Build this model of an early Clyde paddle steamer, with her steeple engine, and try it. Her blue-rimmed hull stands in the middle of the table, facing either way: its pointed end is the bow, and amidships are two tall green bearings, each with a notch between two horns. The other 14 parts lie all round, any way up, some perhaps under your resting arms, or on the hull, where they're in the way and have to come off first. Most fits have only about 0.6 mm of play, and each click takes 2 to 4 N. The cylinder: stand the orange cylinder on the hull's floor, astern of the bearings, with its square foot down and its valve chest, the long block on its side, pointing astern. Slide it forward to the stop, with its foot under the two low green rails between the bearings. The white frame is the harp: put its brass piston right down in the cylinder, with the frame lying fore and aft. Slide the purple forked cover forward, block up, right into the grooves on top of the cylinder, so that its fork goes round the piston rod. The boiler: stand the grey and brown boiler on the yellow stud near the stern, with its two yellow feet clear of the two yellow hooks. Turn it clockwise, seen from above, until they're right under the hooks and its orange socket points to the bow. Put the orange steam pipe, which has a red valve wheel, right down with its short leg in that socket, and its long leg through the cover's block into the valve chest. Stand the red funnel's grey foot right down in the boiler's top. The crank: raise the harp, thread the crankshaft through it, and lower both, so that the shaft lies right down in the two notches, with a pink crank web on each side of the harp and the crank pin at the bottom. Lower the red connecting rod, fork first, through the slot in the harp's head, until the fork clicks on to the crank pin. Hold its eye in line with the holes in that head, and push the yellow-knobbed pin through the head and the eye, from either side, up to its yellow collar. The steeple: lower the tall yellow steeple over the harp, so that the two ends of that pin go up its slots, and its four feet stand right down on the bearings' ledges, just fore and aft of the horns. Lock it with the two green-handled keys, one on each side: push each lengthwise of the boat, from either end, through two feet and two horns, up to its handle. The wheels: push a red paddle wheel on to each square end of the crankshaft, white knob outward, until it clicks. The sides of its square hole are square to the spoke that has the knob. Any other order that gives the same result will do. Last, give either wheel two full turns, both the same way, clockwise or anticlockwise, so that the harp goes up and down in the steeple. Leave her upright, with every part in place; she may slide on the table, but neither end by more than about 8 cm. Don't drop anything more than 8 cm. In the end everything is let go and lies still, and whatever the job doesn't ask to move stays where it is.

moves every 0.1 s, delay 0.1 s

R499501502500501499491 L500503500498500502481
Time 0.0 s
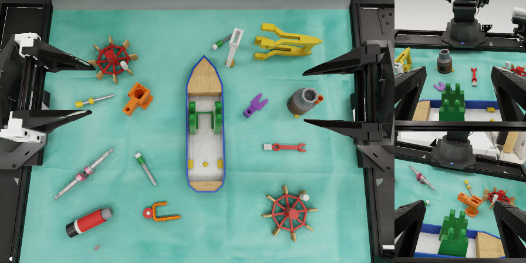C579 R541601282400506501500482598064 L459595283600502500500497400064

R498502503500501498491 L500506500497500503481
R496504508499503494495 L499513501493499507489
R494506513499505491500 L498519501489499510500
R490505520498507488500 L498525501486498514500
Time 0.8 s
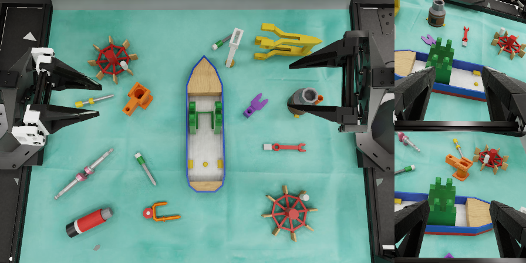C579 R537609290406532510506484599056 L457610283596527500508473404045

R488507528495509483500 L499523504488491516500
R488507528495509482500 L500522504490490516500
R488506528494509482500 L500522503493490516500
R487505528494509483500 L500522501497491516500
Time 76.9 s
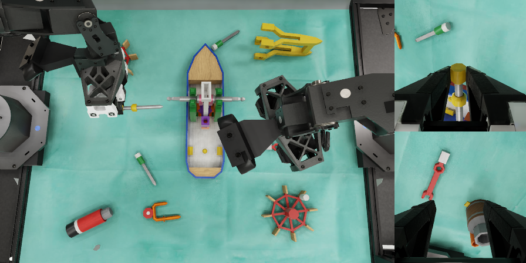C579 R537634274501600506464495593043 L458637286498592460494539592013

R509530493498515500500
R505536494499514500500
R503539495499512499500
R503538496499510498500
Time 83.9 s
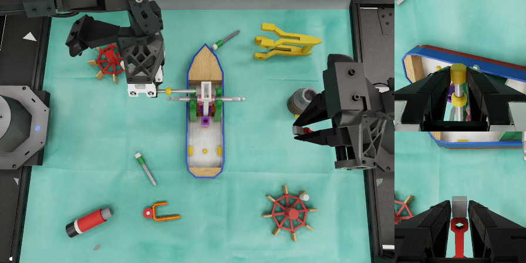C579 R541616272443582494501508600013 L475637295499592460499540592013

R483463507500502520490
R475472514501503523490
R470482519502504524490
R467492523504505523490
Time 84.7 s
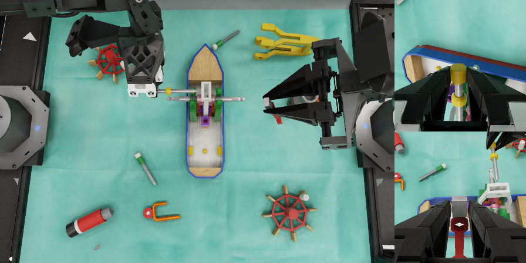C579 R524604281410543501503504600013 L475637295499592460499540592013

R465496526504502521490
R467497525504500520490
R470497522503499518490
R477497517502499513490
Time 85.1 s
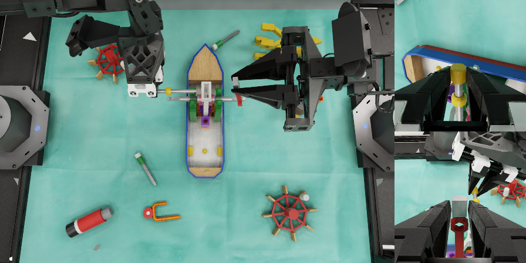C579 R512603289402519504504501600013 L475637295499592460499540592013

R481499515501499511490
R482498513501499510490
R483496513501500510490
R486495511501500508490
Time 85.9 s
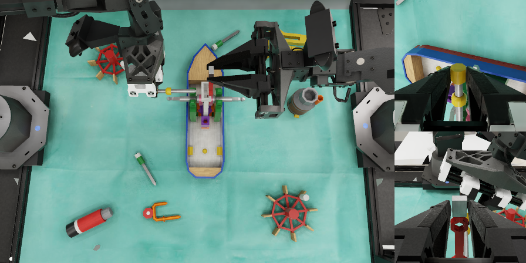C579 R504607295400503501501501600013 L475637295499592460499540592013

R495501506501501503490
R496501505
R497500505
R498498505
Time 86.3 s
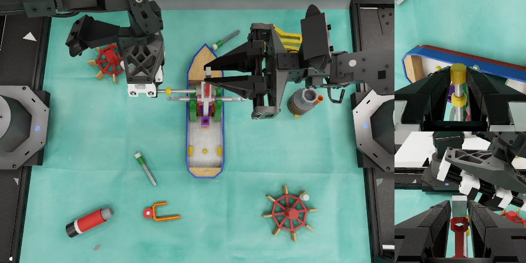C579 R503608295400501500500500600013 L475637295499592460499540592013

R499497505
R499498504
R499498504
R499498505
R499498504
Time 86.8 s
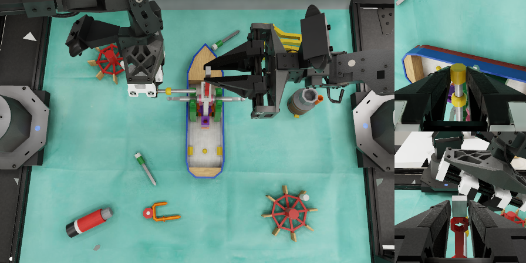C579 R503608295400500501501500600013 L475637295499592460499540592013

R499498503
R498497500
R498497500
R499497500
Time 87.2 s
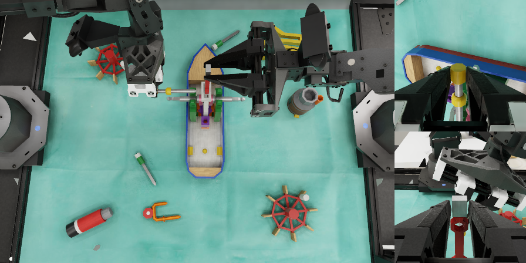C579 R503608296400500501501500600013 L475637295499592460499540592013

R499498500
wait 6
R500501500
R500502500
R500502499500500499490
R500503500
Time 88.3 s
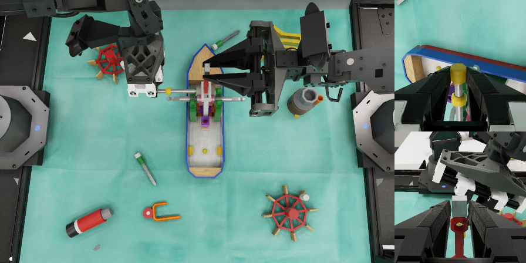C579 R502607296400500501501500600013 L475637295499592460499540592013

R500504500501500498490
R500505500501500498490
R500507500501500497490
R499509500500500497490
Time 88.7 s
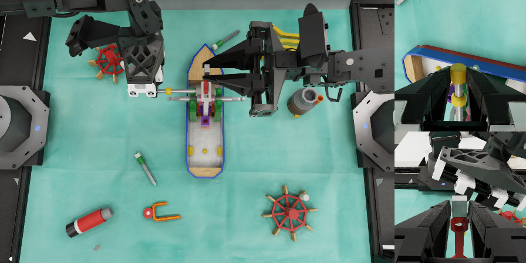C579 R502608296400501501501500600013 L475637295499592460499540592013

R499510500500500497490
R498512500
R499513499500500498490
R500516500
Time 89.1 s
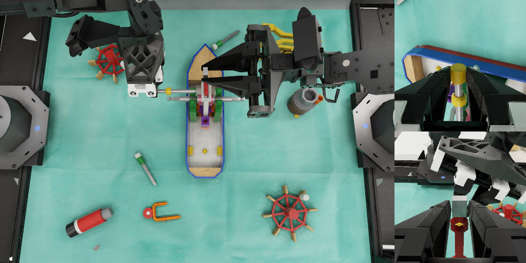C579 R502612296400504501501499600013 L475637295499592460499540592013

R502519500
R503523499500500501490
R505526499
R505526499499500501490
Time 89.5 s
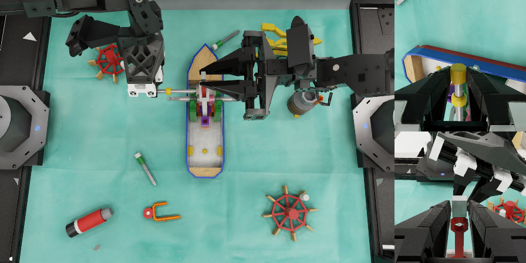C579 R501617296400502501501499600013 L475637295499592460499540592013

R505526499499501501490
R505523500
R505521500
R505515499
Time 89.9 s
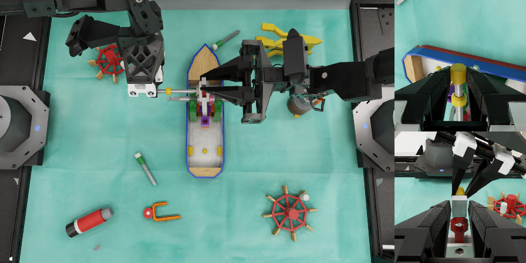C579 R501624296400499502502500600013 L475637295499592460499540592013

R505514498
R505514499
R505513498
R504513498
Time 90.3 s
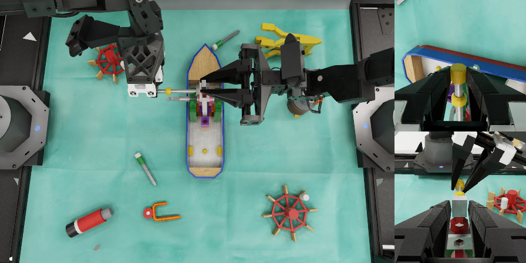C579 R501627296400499502502500600013 L475637295499592460499540592013

R504513498
R504512499
R505510498
R505510498
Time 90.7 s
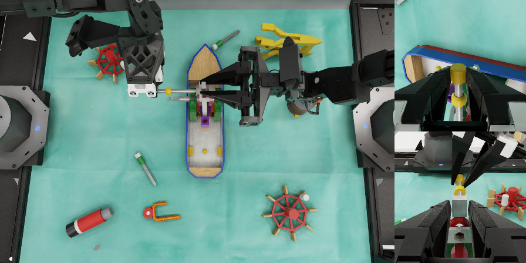C579 R501629296400499502502500600013 L475637295499592460499540592013

R505509499
R505509498
R505508499
R505508498
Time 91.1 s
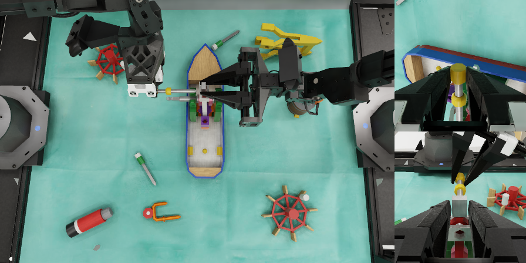C579 R501630296400499502502500600013 L475637295499592460499540592013

R505507499
R504505499
R502503499
R502502500
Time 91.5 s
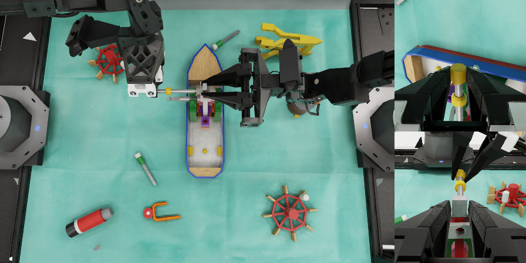C579 R502630296400500502502500600013 L475637295499592460499540592013

R502503499
R501502500
hold
R501502499
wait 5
R500501500
R500500499
R499498500500500501490 L502501500
R499497501 L503500500
R499495501 L506500500499501499490
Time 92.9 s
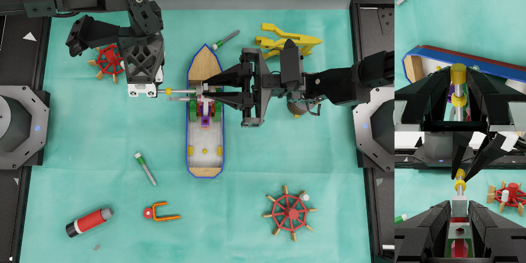C579 R502630296400500502502500600013 L475637295499592460499540592013

R499496501 L508500500
R499495501 L510500500498502499490
R499496501 L510500500
R499495501 L512499500
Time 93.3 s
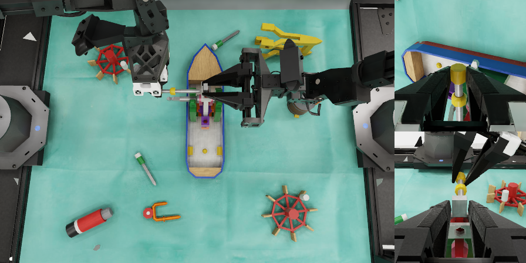C579 R502630296400500502502500600013 L478637295499591459500541591013

R499495501 L512499500
R499496501 L512499499
R499495501 L511499499501500500490
R499496501 L510499500
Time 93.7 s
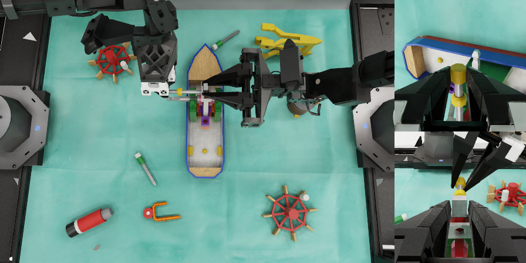C579 R502630296400500502502500600013 L482637295499591458501542591013

R499497501 L509499500
R500497501 L509498500501499501490
R500497500 L507498501
R500497499 L506499500
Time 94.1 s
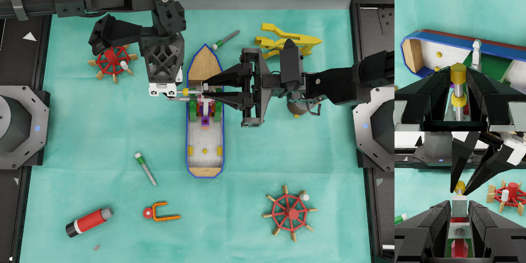C579 R502630296400500502502500600013 L484637295498591459500541591013

R500497500 L505499501
R500497500 L503499501
L502499501
L501499501
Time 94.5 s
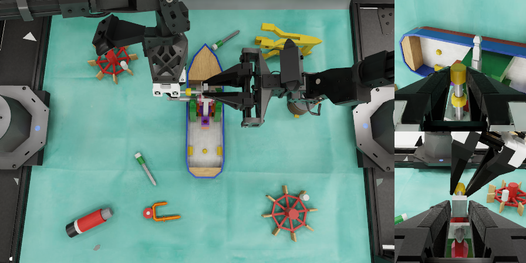C579 R502630296400500502502500600013 L485637295498591459500541591013

hold
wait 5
R499500500500500500514 L501500501
R499500500500500500511 L503500501
R499499500500500500508 L507500500
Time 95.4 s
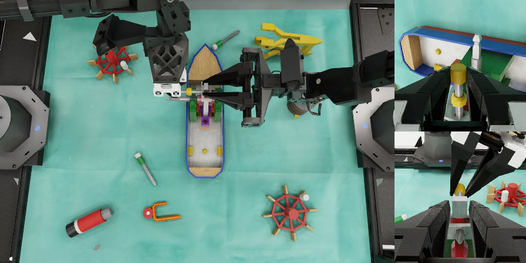C579 R502630296400500502502500600023 L486637295498591459500541591013

L510500500
R503502500 L512499499
R507502500 L512499498
R518503500 L509499498
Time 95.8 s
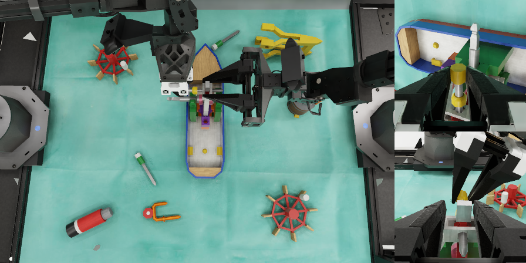C579 R503629296400500502502500600023 L490637295499591460500540591013

R527503500500500498500 L507499498500500499490
R532506501498502493531 L504499499
R533507502496503490531 L502499499
R531511502494505485518 L501499498
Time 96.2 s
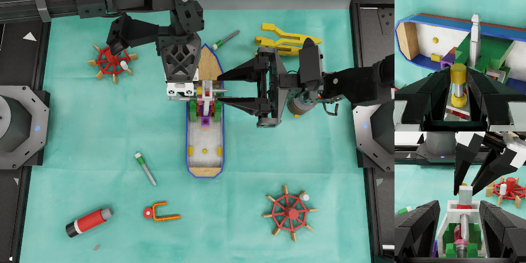C579 R512629295400504503503502600051 L491637295499592460499540592013

R530513503493506481500 L500499498
R529515503491507479500 L500499498
R529516503490508479500 L500499498
R529517501490508479500 L500499498
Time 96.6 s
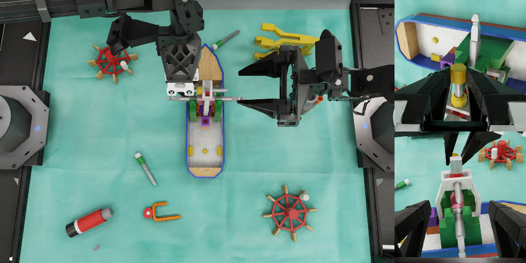C579 R522631297404526510513509599053 L491637295499592460499540592013

R529517500489508479500 L500499498
R529517500489508479500
R529517501489509480500
R528517501489509480500
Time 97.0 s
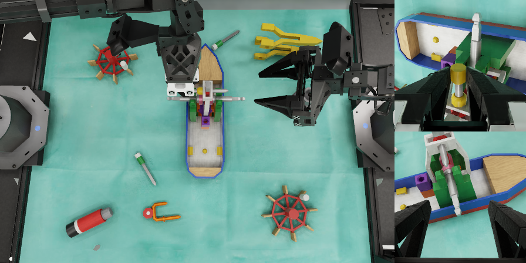C579 R532635298414548515527517595053 L491637295499591460500540591013

R526515501489509480500
R523513500489509481500
R521509501489509482500
R520508501490509481500
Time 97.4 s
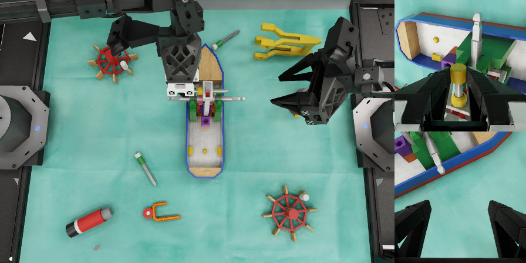C579 R542639299429568517542522588053 L491637295499591460500540591013

R520508501490510481500
R518507502490510481500
R518507502491510481500
R517507502491510481500
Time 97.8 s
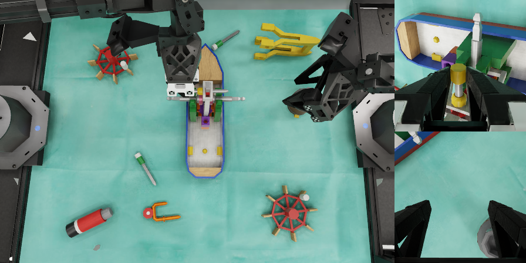C579 R550641298447584515557522579053 L491637295499591460500540591013

R517507503491510480500
R516507503491510480500
R515507503491510480500
R509505502494506486500
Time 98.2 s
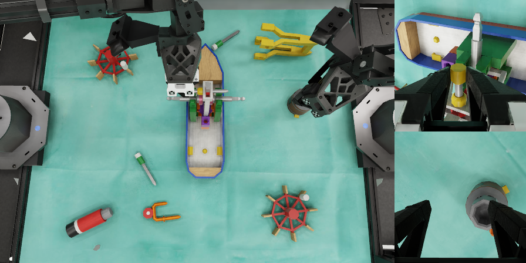C579 R556643299469594511570515569053 L491637295499591459500541591013

R508504502494506487500
R508504502494506487500
R508504502494506487500
R508504502495506487500
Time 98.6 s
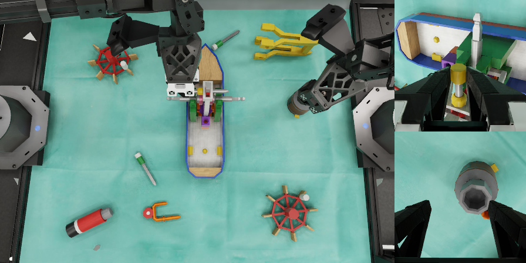C579 R560644299482598506576510564053 L491637295499591459500541591013

R508505502495506487500
R507504502495506488500
R506504502496505490500
R504503502497504491500
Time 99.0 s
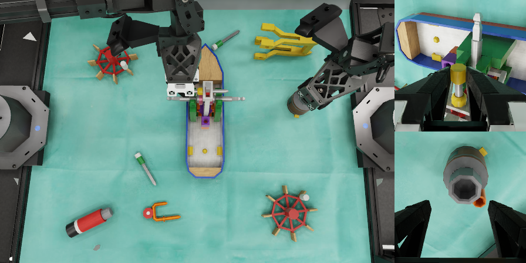C579 R562645299494600503581504559053 L491637295499591459500541591013

R502503502498502494500
R501502502498501496500
R500502503
R499502502
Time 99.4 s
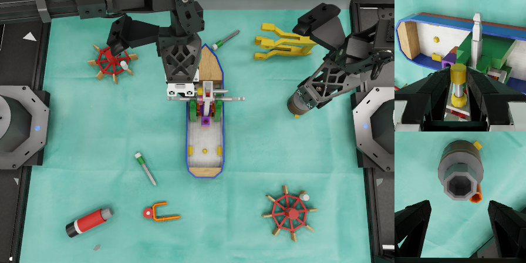C579 R564645299498600501583501556053 L491637295499591459500541591013

R499502502
hold
hold
hold
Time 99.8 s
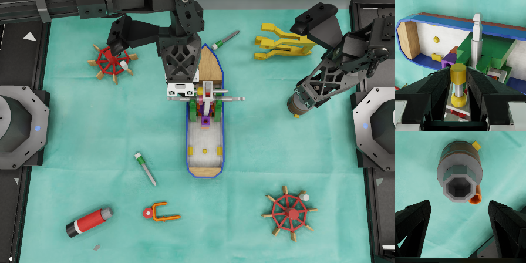C579 R563645299500600500583500556053 L491637295499591459500541591013

hold
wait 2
R500504500 L500500501500500500514
R500508499 L500500501500500500512
R501518499500501500500 L499501501500500500508
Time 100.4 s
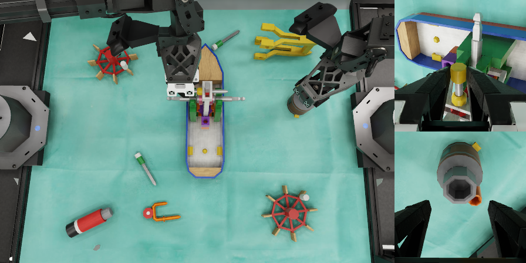C579 R562646300499600500583500556053 L491637295499591460500540591023

R503527499
R504529498 L499496502
R504527498 L499492504
R504520498 L493482505
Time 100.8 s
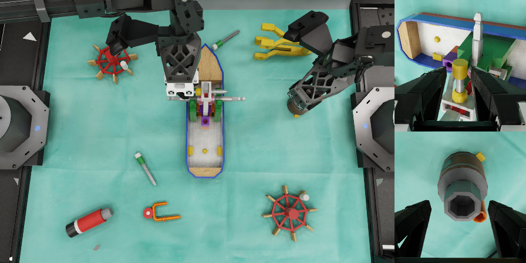C579 R562653300499600500583501556053 L491636295499591459500541591024

R505514498 L488473508500499499500
R505508498 L478473506501498499500
R506505498 L469478503500497500500
R506504498 L463491499499496504500
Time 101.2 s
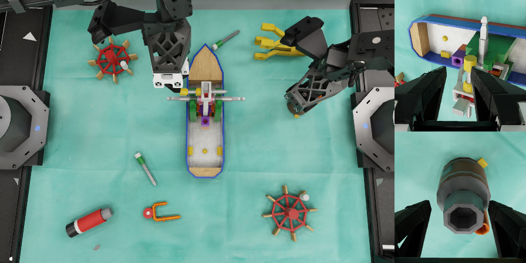C579 R562656300499600500583501556053 L485626295501592460501540592024

R506504498 L464501498498497506500
R505503498 L471506499498497506500
R504502498 L477511499498497506500
R503502499 L481513500498497506500
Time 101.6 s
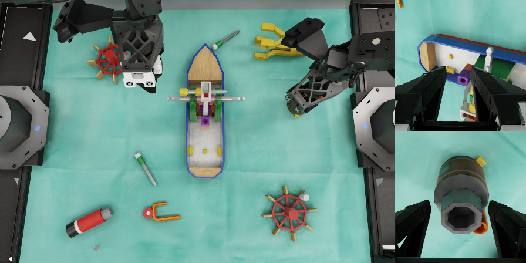C579 R563657299500600500583500556053 L474625294498591458497542591024

R502501499 L484514500498498506500
L487513501498498506500
L488512502499498505500
L490509502499498504500
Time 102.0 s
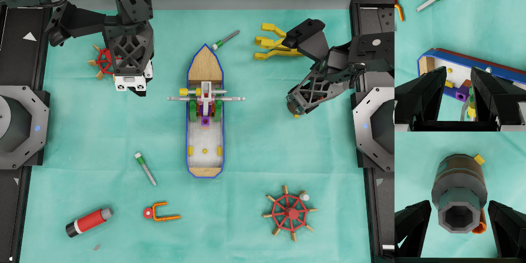C579 R563657299500600500583500556053 L470628293494590457494543590024

L491510502499498504500
L492510502499498505500
L492510502498498505500
L493510502499498504500
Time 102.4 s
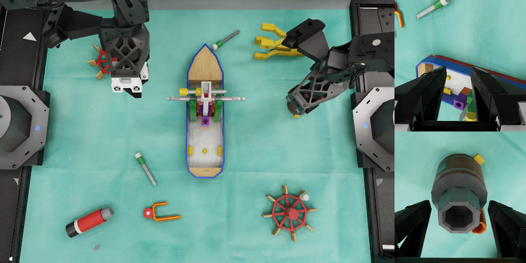C579 R563657299500600500583500556053 L468629293493590456493543590024

L494509502499498504500
L496507502499499503500
L497506502
L498506502
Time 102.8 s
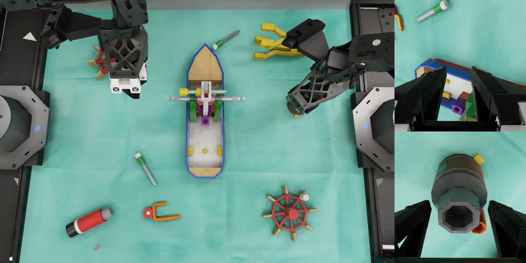C579 R563657299500600500583500556053 L467630293492589456492544590024

L498505503
L497506502
L498505502
L499505501
L500504501
L500502500
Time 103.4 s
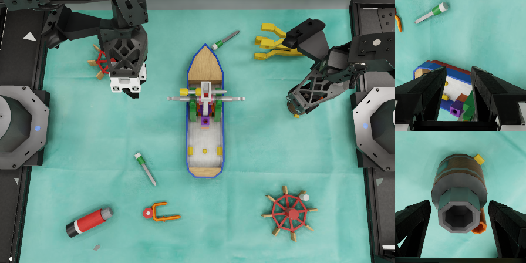C579 R563657299500600500583500556053 L467631294491589455491544589024

hold
hold
hold
R499500500501501500469 L500501499499499498521
R500500500501501500469 L501502497497498496521
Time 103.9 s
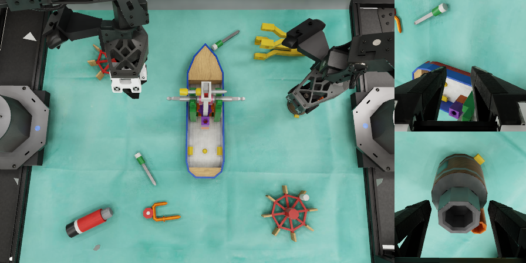C579 R563657299500600500583500555041 L467632294491589455490544589033

R500500500500500500481 L501502491494496491511
R499500500500499500487 L501502486492495486500
R499500499500500500487 L501503483491493482500
R499499500500500500487 L502503481490491481500
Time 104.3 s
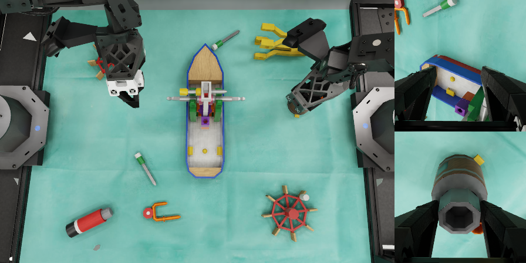C579 R563657300500600501584499555036 L467634290502585448491552585044

R499495500 L503504480491490480500
R500491500 L503505479492489480500
R497477499500497501490 L502506477494487480500
R494464499501494501490 L502507476496486480500
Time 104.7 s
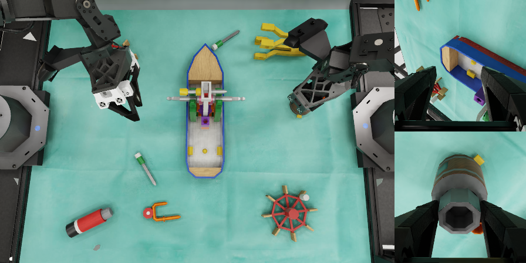C579 R564655299502600500583499556036 L467636282531574441496563577044

R491457499501490502490 L502508475499487482500
R490455498501488502490 L502508473501489484500
R491461499500489501490 L501508475502492488500
R488464497500486501490 L500510472505493489500
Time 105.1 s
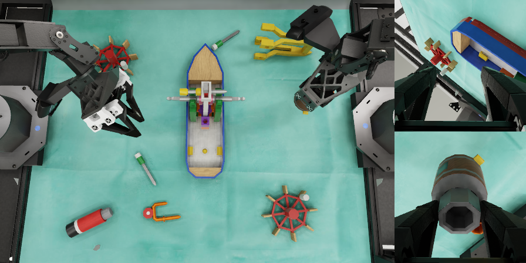C579 R562641298501600500575499566036 L467639275553566447499563577044

R485465495500482501490 L500512469508493488500
R481474493501479502490 L499515464511494490500
R478484492501478502490 L498517464513495494500
R477492491501478501490 L499517464515497498500
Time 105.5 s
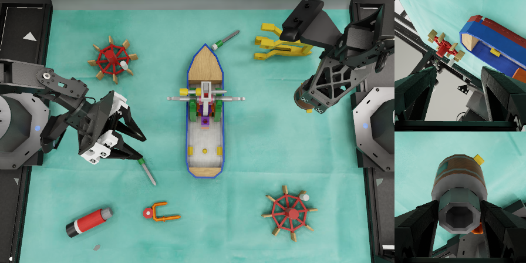C579 R558634296501600500560499580036 L468643265565563457502554584044

R476495491500478501490 L500516466517498500500
R475497491500478501490 L499517466517498505500
R474496490500478501490 L498518466517498509500
R474496490501478501490 L500514469515498510500
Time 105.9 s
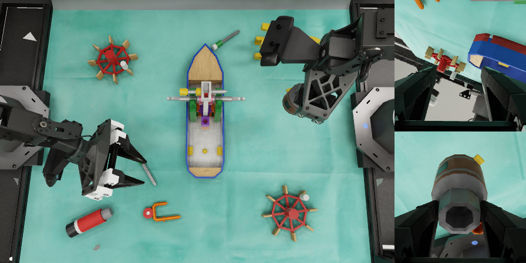C579 R550633292501600501531499595036 L468650251564573475498534594044

R482496494501486501490 L498510476511500510500
R483497494500486501490 L496511474509499514500
R479496493500482501490 L497512470508497518500
R476496491500479502490 L496513465509497521500
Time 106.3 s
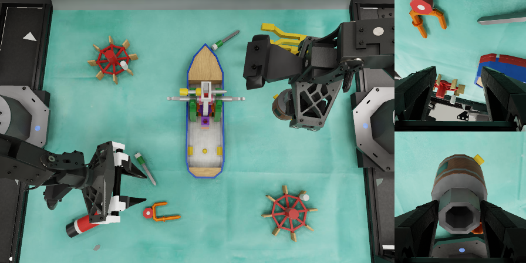C579 R544633290501600501510499599036 L468654243552584487493519598044

R475496489500478502490 L496511467506498521500
R475496489500478502490 L496510470504498520500
R474496489500478501490 L498506478502499515500
R475496489500478501490 L498503483501500510500
